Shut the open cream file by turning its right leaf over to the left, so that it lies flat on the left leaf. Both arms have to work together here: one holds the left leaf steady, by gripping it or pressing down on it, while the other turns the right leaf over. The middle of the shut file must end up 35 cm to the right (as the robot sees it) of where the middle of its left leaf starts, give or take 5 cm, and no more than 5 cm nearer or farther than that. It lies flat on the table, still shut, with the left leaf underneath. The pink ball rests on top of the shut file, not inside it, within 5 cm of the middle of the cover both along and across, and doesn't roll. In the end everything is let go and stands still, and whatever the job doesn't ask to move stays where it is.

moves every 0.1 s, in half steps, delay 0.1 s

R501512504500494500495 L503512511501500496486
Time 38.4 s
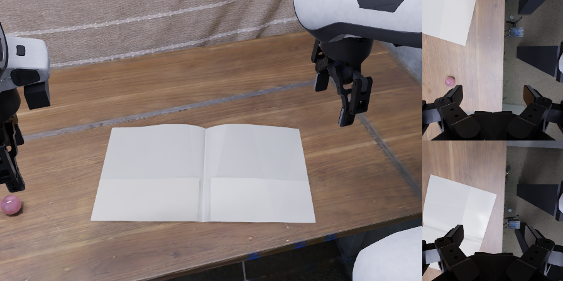C544 R551634407501600501529501404085e583551293 L430634373501600503527503404085e463552257

R501524509500488500495 L505524523502502494486
R500548519500476500491 L510546541502502488475
R501570528501468503495 L515568557502504482484
R501596534499458502491 L520592574500506475472
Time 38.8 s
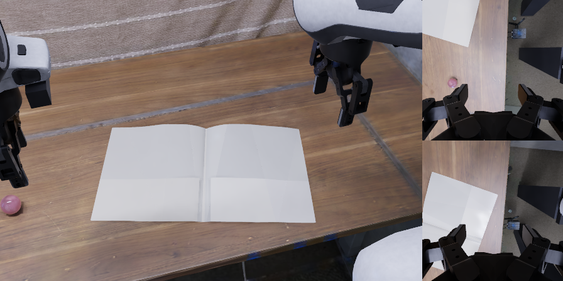C544 R551636409500600502534502406077e583551294 L430635376502600505528505404067e462550259

R502612539499450502495 L520608587501508471479
R503626543500444500492 L520622599500510466474
R502634547500440500500 L521628610501510465483
R500642551500436500491 L520632620501510465472
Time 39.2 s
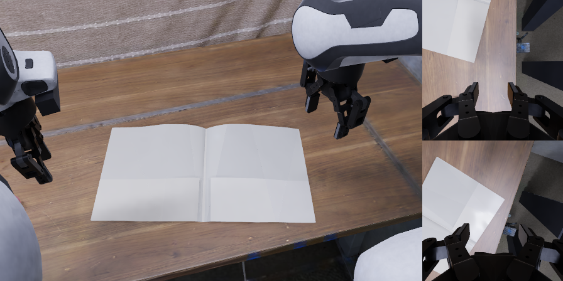C544 R551652415498600503559504419065e582547306 L435651389519598508525504403036e454545278

R500646552498432499495 L517636628501510465478
R501650555498430499491 L515642633500512466473
R503652556498430499495 L514644637500512466482
R503650556500432500500 L512644637502512467489
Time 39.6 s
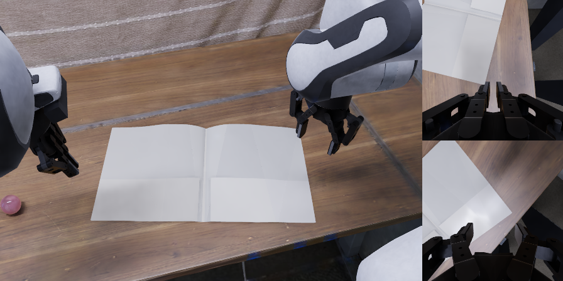C544 R551669421496600503580505441057e579544323 L439666403535593509522501402006e448545301

R502646559500434500500 L512644637504510468500
R501636561500438500500 L513636628504510470500
R501630561501442498500 L518628619502512469500
R502618558501448498500 L518612607502512469500
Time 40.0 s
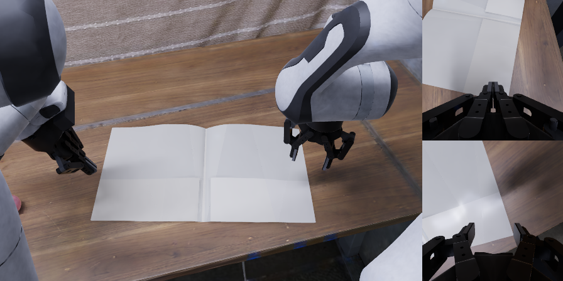C544 R551688427493600502595507470055e570545344 L441685420549587510519501402001e445553330

R500610551501454498500 L516598600504510470499
R499592542501462498500 L511578582504508474499
R501576536501470498500 L507564568503506478499
R501552528500480500500 L506540546504504482499
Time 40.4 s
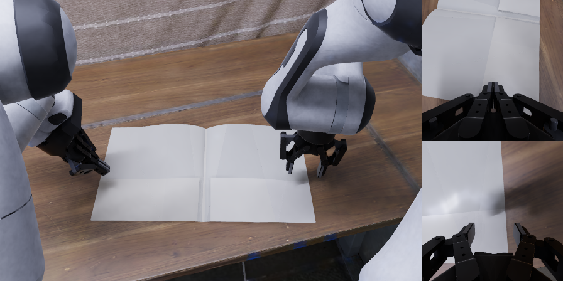C544 R551702433493600500599507492055e562551360 L443699432558581509515499401001e441566346

R502532520500490500500 L507522530502504486499
R499518515 L507510517503504490499
R499512510 L507502511503502490499
R498510506 L506502506502502492499
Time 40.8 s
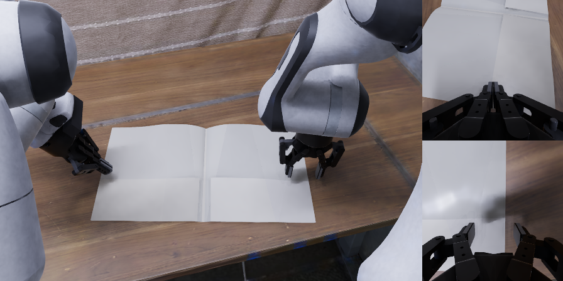C544 R552706435494600499600506498055e560554365 L443702436560579509515500401001e439571351

R499512504 L507502504501502492499
R501512504 L506504502501502492499
R501512504 L506504502501502492499
R501512504 L506504502501502492499
R501512504 L506504502501502492499
R501512504 L506504502501502492499
R501510504 L503506503502502494499
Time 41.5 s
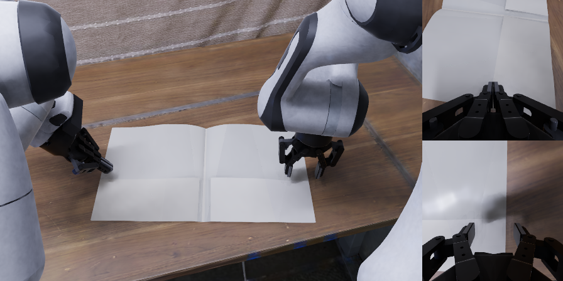C544 R551706435494600499600506498055e560554365 L443702436562578509514499401001e439571351

R501508504 L503506503
R499506502 L501504503
L503502503
hold
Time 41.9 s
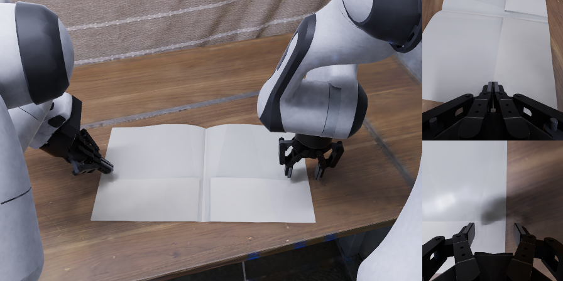C544 R552707435494600499600506498055e560555366 L443702436563577509514500401001e438572352

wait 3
R502506501 L504506499
R500510500502498501500 L506510500
R500514500 L506514500501500498499
R500518500 L506516500
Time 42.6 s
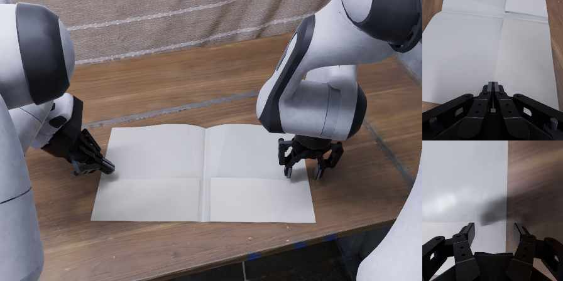C544 R551708436493600500600507499055e560555367 L444703437563577509514500401001e438572352

R500518500 L504518501
R500516500 L502518501
R499514502 L499516502
R499514502 L497516503
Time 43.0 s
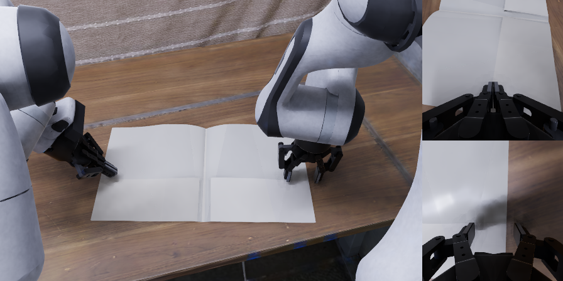C544 R551710435493600500600507499055e559556369 L445705436564576508513500401001e438573353

R499514502 L497516503
R501514503 L497516503
R501514503 L497518503
R499516502 L496518505
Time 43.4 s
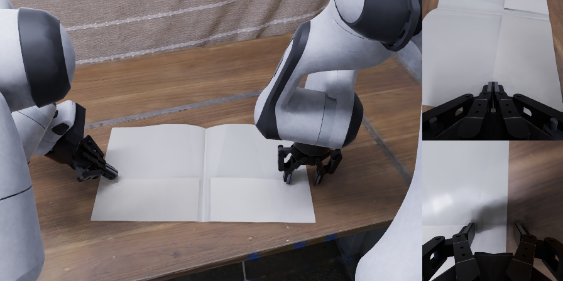C544 R552712435493600500600507499055e559557371 L445707436565576508513499401001e438575354

R499518502 L494518504
R499522502 L494518504
R497524501 L494520504
R500500500 L500500500500500500499
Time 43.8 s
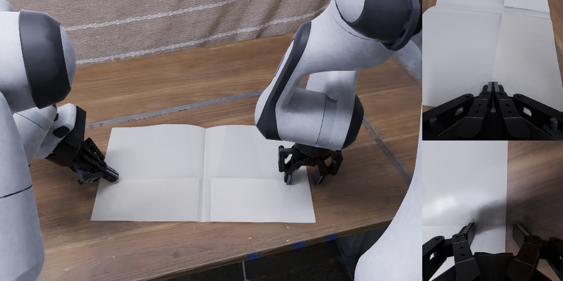C544 R552712435493600501600507499055e559558371 L446709436565575508513499401001e437576355

hold
R500498500
R501496498
R501494498
R501492496
R501492496
R501492496
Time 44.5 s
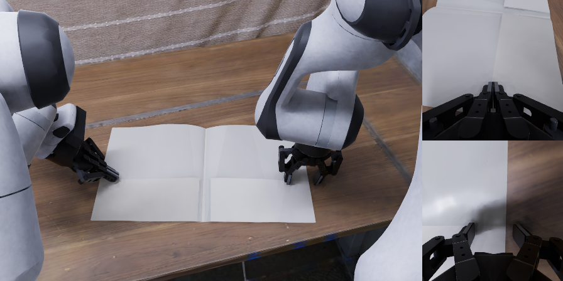C544 R552712435493600501600507499055e559558371 L446709436566575508513499401001e437576355

R497494495 L498508499
R492496493 L498516499
R486496491 L498522499
R480496491 L498528499
R472496489 L498536499
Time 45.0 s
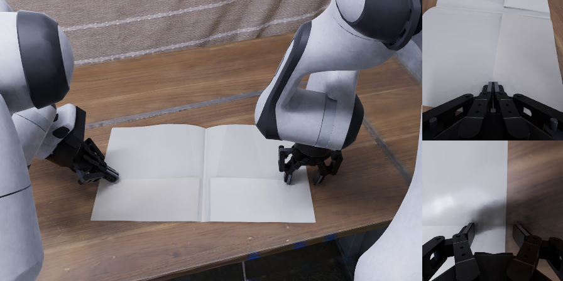C544 R552712435493600501600507499055e559558371 L446709436566575508513499401001e437576355

R464496488 L498544499
R458496486 L498552499
R456498486 L498560499
R463486486 L498560499
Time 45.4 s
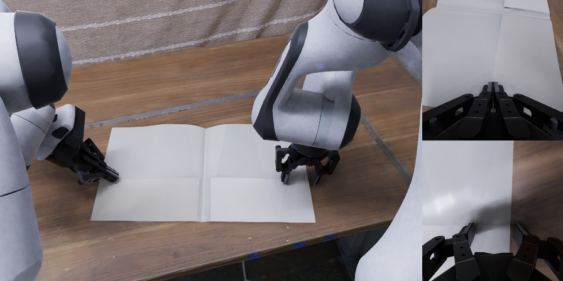C544 R550712435493600501600507499055e558557371 L446709436567574508513499401001e436576355

R468476488 L498560499
R470456488 L498560499
R470436488 L501560498
R466420489 L501560498
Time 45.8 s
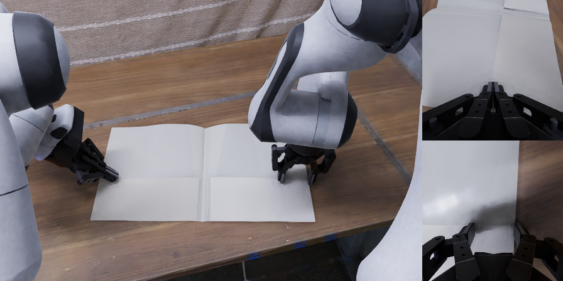C544 R548711436494600502600506500055e558557369 L445709436567574508513499401001e436577355

R464414486 L501560498
R463418484 L501560496498500506499
R464432480 L504560495498500506499
R465444478 L504560495498502506499
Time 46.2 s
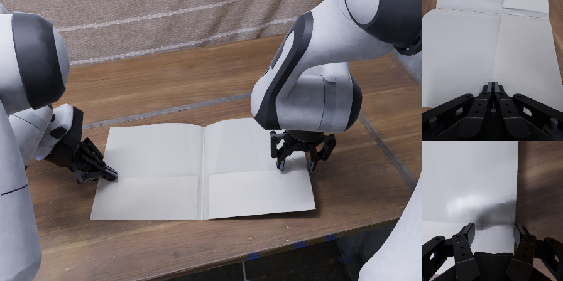C544 R547702437494600502600506500055e560553363 L445709437567573509513499401001e435577355

R466454476 L504560495498502506499
R466462476 L504560495498502506499
R468466477 L504560495498502506499
R466466476 L504560495498502506499
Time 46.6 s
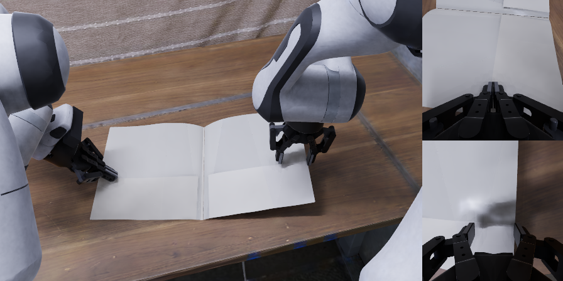C544 R546697437494600502600506500055e562550359 L445709437567573509513500401001e435577355

R465466478 L504560495498502506499
R465468478 L504560495498502506499
R468474477 L504560495498502506499
R469480477 L504560495498502506499
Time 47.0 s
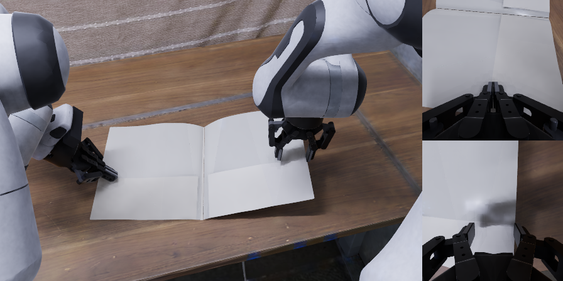C544 R545694437493600502600507500055e563550357 L445709437567573509513500401001e435577355

R471484478 L504560495498502506499
R471488478 L504560495498500506499
R471488478 L504560495498500506499
R472488476 L504560495498500506499
R471488478 L504560495498500506499
R471488478 L504560495498500506499
R491492482498502508500 L504560495498500506499
R512496489497502516500 L504560495498500506499
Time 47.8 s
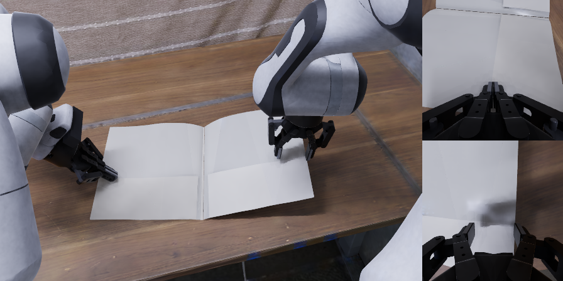C544 R545693437493600502600507500055e563549356 L445709437567573509513500401001e435577355

R520498490497500528500 L504560495498500506499
R527500488498498537500 L504560495498500506499
R523506487498498546500 L504560495498500506499
R516514484497498549500 L504560495498500506499
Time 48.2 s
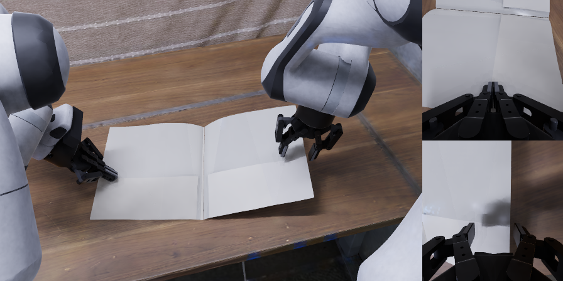C544 R548694438479598503598521498055e565549357 L445709437567573509513500401001e435577355

R494514487498496552500 L504560495498500506499
R477512494497496554500 L504560495498500506499
R455500502497496554500 L504560495498500506499
R441488506498496552500 L504560495498500506499
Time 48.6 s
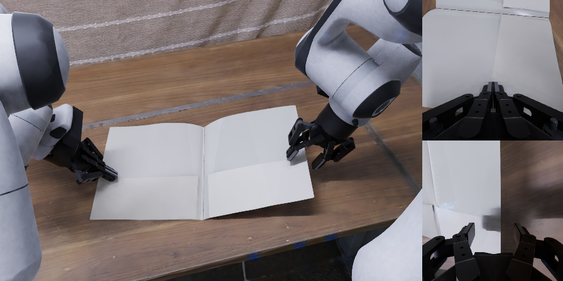C544 R549696435455589502589545498055e568550360 L445709437567573509513500401001e435577355

R432464507500496546500 L504560495498500506499
R429444506501496542500 L504560495498500506499
R442410504500498532500 L504560495498500506499
R455384502501498523500 L504560495498500506499
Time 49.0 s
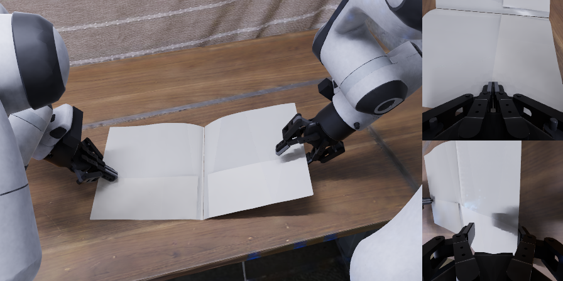C544 R541692436438578502578562499055e569551362 L445709437567573509513500401001e435577355

R441368500501498509492 L504560495498500506499
R423362492499500496492 L504560495498500506499
R396370483497498472485 L504560495498500506499
R380384475495498450491 L504560495498500506499
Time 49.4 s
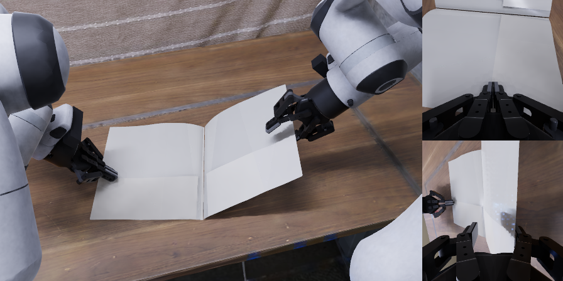C544 R533677439435576502576565500046e570548353 L445709437567573509513500401001e435577355

R371406475498500434486 L504560495498500506499
R404434479500502449493 L504560495498500506499
R410448485502504448495 L504560495498500506499
R454472493500506462500 L504560495498500506499
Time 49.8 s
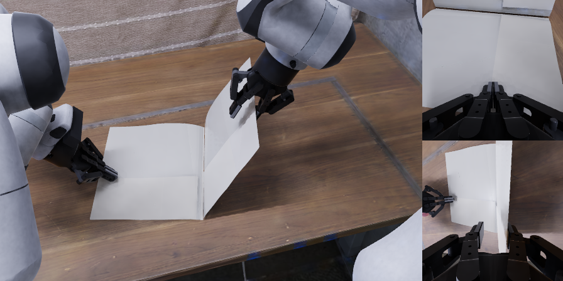C544 R514664436458591500591542501031e567545341 L445709437567573509513500401001e435577355

R438478503501506452493 L504560495498500506499
R412478505500506441493 L504560495498500506499
R384486502500504430490 L504560495498500506499
R364494504496504427495 L504560495498500506499
